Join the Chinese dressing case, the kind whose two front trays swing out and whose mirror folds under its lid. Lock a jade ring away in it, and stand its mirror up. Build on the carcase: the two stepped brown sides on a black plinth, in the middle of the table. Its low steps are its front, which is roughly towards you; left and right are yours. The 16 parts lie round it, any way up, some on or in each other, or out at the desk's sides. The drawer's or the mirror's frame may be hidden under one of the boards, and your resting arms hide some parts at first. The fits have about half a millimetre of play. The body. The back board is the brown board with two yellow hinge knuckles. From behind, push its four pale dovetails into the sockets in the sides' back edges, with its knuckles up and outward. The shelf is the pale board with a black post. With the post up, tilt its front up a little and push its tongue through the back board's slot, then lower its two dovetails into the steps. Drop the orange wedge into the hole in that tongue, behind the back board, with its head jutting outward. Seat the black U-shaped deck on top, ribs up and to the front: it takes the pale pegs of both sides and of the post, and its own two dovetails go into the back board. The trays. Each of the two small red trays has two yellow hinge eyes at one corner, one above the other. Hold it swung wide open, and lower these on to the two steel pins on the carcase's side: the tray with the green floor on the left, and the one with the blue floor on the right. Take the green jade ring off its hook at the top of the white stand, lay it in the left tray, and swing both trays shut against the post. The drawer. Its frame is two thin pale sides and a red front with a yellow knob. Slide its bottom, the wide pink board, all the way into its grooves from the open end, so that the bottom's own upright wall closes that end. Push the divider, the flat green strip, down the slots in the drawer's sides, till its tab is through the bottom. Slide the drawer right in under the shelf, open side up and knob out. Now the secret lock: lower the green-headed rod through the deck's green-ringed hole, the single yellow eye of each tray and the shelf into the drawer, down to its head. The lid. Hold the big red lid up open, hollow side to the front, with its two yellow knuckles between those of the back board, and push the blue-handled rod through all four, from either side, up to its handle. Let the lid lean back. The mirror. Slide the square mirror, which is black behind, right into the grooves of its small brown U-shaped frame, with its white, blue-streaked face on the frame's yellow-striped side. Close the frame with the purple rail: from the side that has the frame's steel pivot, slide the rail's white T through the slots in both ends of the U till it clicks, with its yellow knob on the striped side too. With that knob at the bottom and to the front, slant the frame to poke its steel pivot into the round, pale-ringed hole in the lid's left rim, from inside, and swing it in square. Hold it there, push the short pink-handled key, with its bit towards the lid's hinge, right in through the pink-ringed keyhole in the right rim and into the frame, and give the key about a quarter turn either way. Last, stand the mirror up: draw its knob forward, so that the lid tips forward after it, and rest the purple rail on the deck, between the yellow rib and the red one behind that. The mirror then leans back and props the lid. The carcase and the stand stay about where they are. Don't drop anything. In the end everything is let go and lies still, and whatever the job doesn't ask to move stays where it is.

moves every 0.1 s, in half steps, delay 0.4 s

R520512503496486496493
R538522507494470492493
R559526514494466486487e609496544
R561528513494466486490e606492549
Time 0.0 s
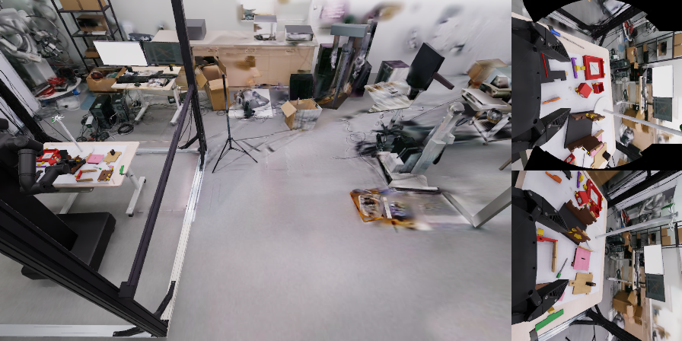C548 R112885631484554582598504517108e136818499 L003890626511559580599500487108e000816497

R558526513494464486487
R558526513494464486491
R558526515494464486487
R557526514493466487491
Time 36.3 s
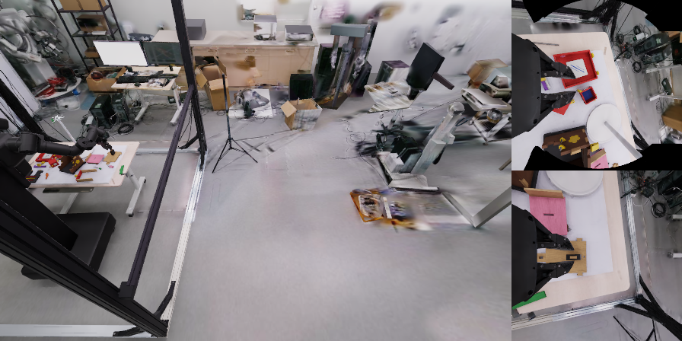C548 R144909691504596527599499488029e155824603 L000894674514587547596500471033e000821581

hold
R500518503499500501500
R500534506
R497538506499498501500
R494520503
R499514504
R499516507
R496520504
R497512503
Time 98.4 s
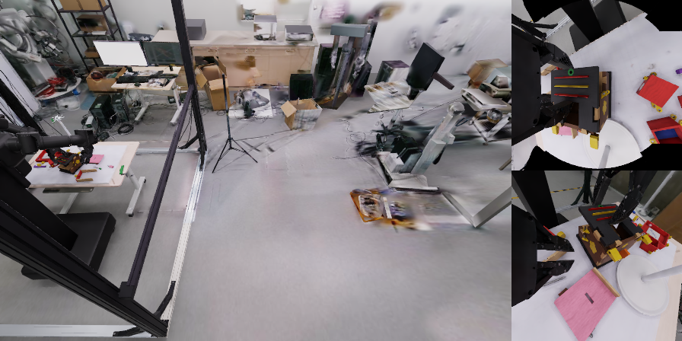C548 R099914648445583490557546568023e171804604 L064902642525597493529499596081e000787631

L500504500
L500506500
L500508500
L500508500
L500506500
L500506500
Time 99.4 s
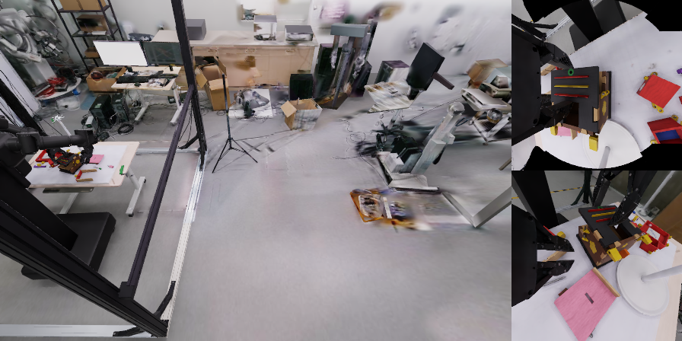C548 R099914648445583490557546568023e171804604 L064903642525597493528500596081e000789631

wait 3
L500504500
L500508500
L500506500
L500506500
L500506500
L500506500
L500506500
L500504500
L500504500
L500504500
L500504500
L500504500
L500504500
L500504500
L500504500
L500504500500500500518
L500502500500500500518
L500502500500500500515
L503498500500500500508
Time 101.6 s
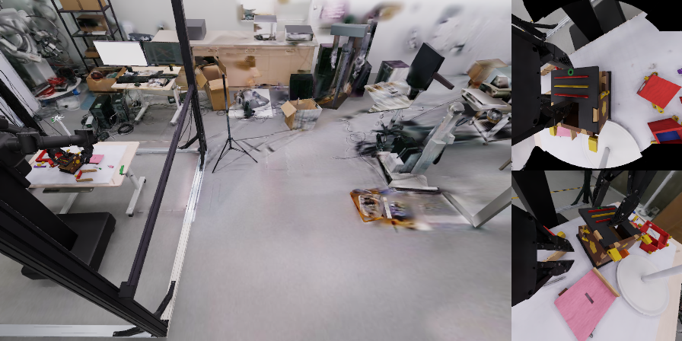C548 R099914648445583490557546568023e171804604 L064904642525597493528500596081e000789631

hold
hold
hold
hold
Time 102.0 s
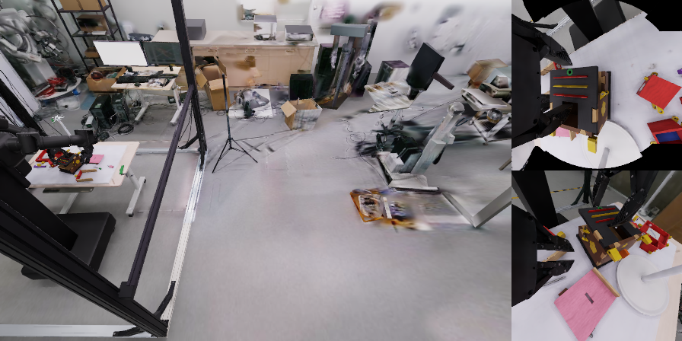C548 R099914648445583490557546568023e171804604 L064904642525597493528500596098e000789631

L489474506499496501500
L477448511500492503500
L466456526501480504500
L462476530500470506500
L456488527497466508500
L458488528497464508500
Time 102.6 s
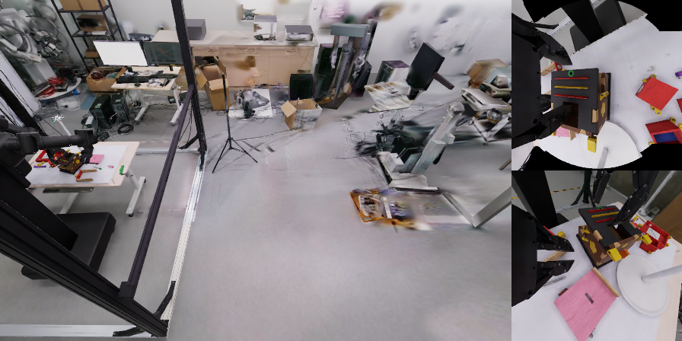C548 R099914648445583490557546568023e171804604 L062900642524597493525501597098e000788630

L458488531499464507494
L458490531499466507494
L458490528497466508493
L458490528497466508495
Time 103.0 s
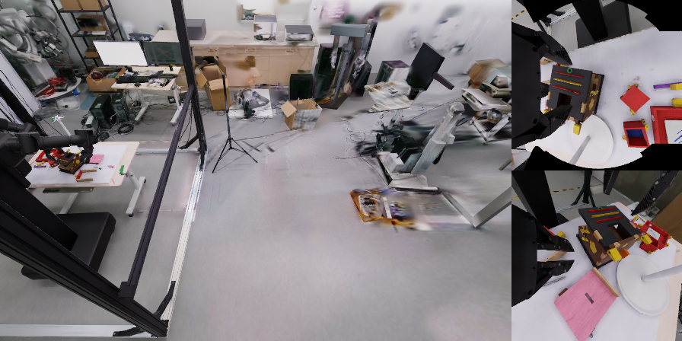C548 R099914648445583490557546568023e171804604 L054896647519598497502503600098e000785630

L449496526499466507495
L438504520499466507500
L436526516497470508493
L442542513499474507495
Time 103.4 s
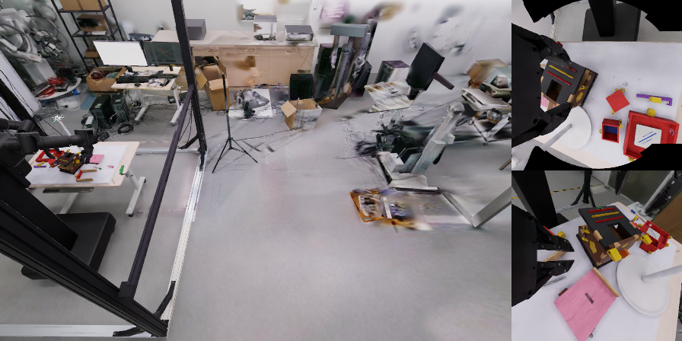C548 R099914648445583490557546568023e171804604 L044893654513599500474503597090e000787628

L451544507497476506500e486536486
L453550510497476506494
L459554516499476504495
L462552513499478504500
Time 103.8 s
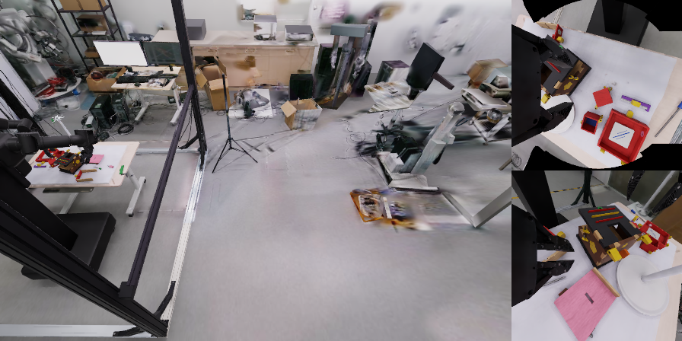C548 R099914648445583490557546568023e171804604 L032899657508600501455502589085e000790626

L476532507497486503500
L483528506497490503495
L484526507499490501500
L482528504500490503500
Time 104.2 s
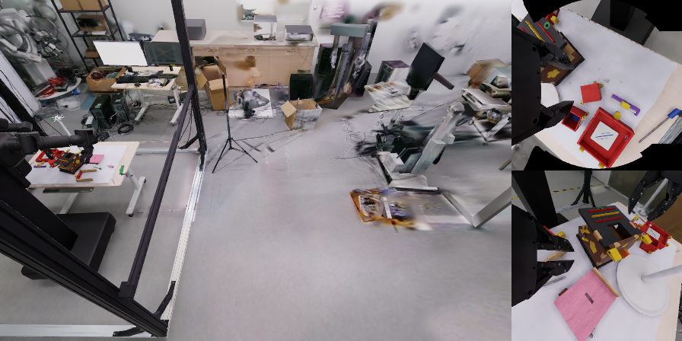C548 R099914648445583490557546568023e171804604 L025907660504600502443501582080e000796625

L483522503500490503500
L489518503499492501500
L492514503
L494512503499496501500
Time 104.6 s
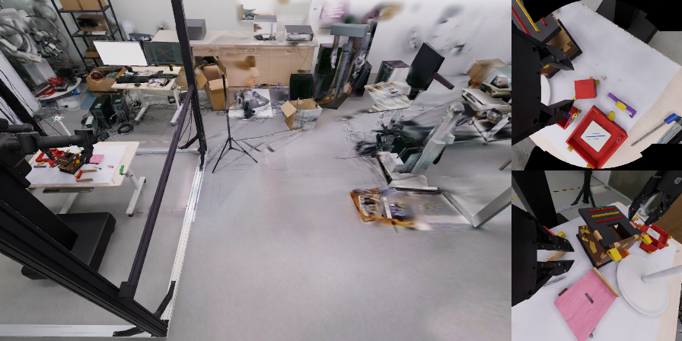C548 R099914648445583490557546568023e171804604 L021912662502600501437501578076e000799624

L492514503499494501500
L492514503
L493512501499496501500
L496506499
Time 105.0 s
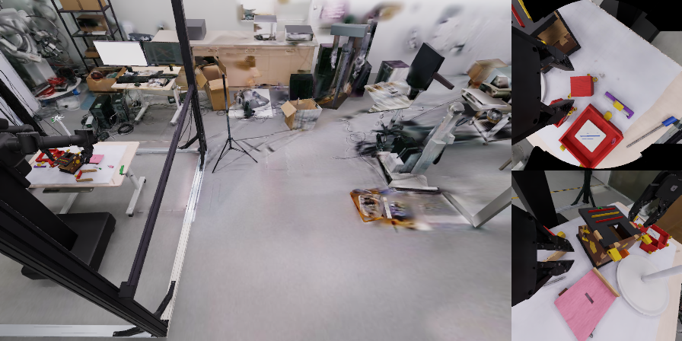C548 R099914648445583490557546568023e171804604 L019915663501600501434500575076e000800624

hold
hold
hold
L499522496
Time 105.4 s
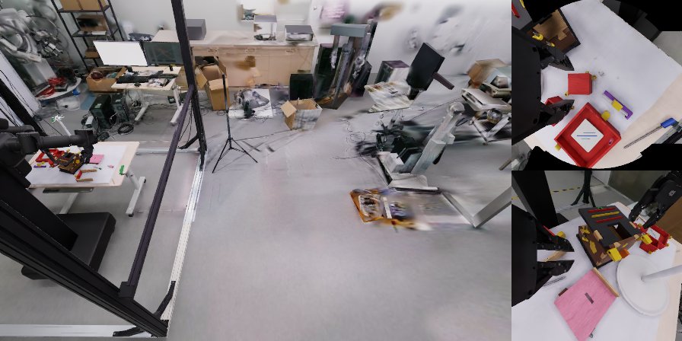C548 R099914648445583490557546568023e171804604 L018917663500600500432500573076e000802624

L500538494
L501542490
L500522494
L500518497
L501520501
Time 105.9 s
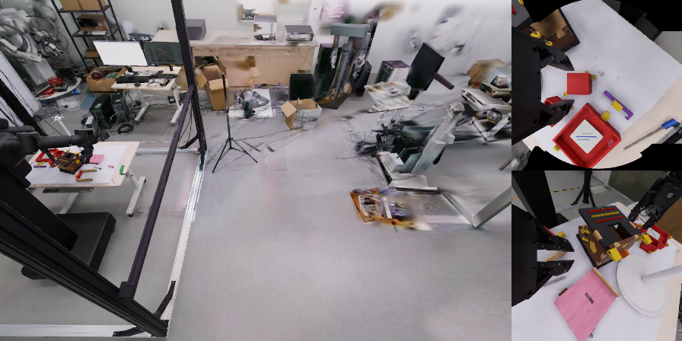C548 R099914648445583490557546568023e171804604 L018922663500600500431500573076e000803624

L503522497
L500514497
L500512500
L500514500
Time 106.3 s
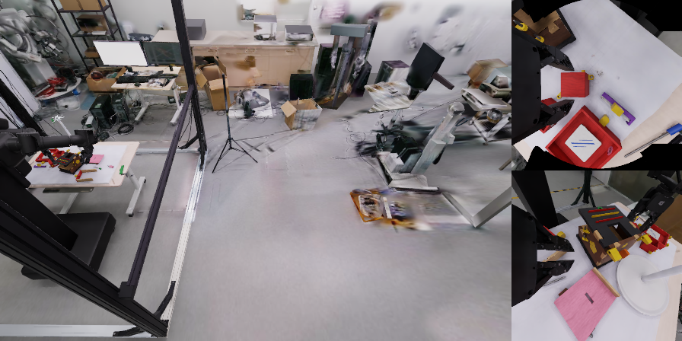C548 R099914648445583490557546568023e171804604 L018926662500600500431500573076e000806623

L501516499
L501516499
L501510499500500500460
L501504499500500500460
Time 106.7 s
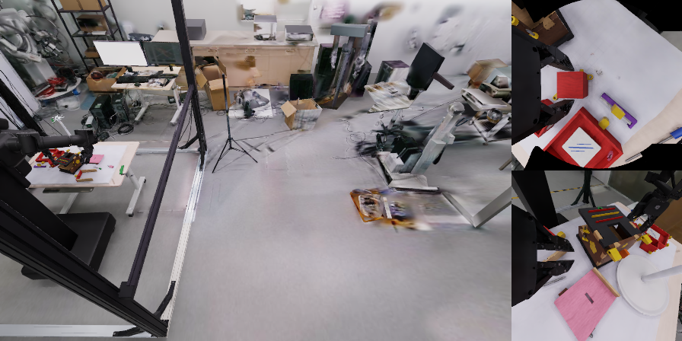C548 R099914648445583490557546568023e171804604 L018928662500600500431500573076e000807623

L500502500500500500460
L501500501500500500460
L501500501500500500460
L501500501500502500460
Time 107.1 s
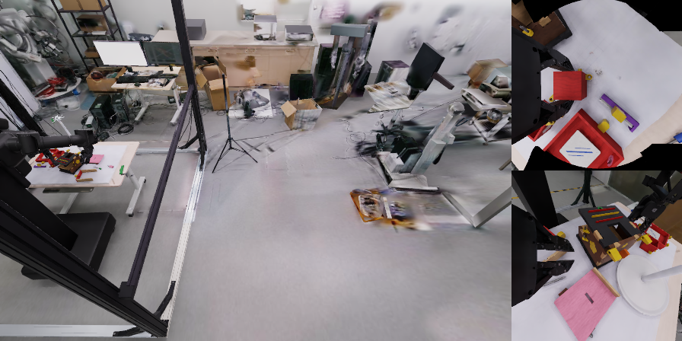C548 R099914648445583490557546568023e171804604 L018930662500600500431500573059e000808623

hold
hold
hold
hold
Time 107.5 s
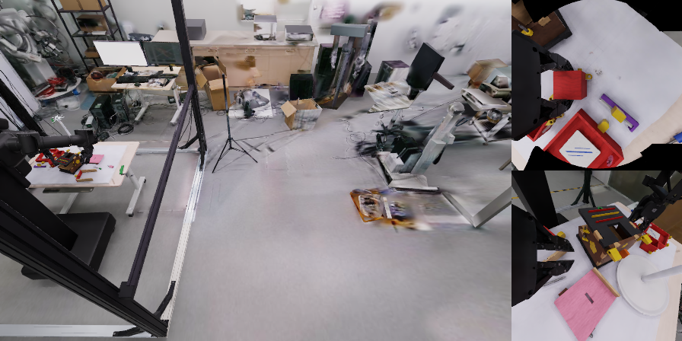C548 R099914648445583490557546568023e171804604 L018930662500600500431500573059e000808623

R482466499507502513500 L503472500
R463430497514504525500 L503444500499498499490
R462422496516506530500 L507442501494492489490
R465430496516506527500 L513454499489490480490
R477452494510504518500 L508470494489492486490
R476458493510504521500 L511470494487490484490
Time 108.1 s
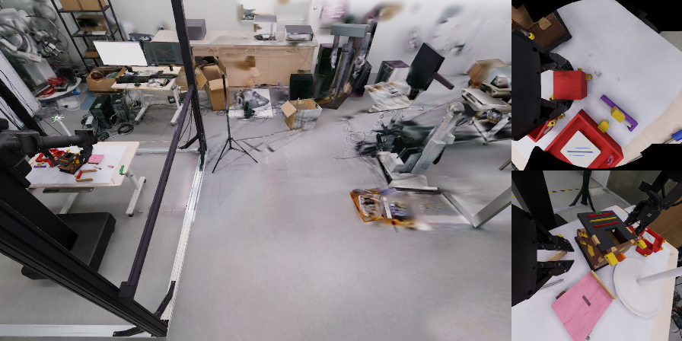C548 R095908647438578494554548569023e174803601 L019925661500600498432501573059e000806623

R463452494514504528500 L518464487482486476490
R462458487516504530500 L514460491480484475490
R463464486516504530500 L513460493480484475490
R465468485514506531500 L517460491480482475490
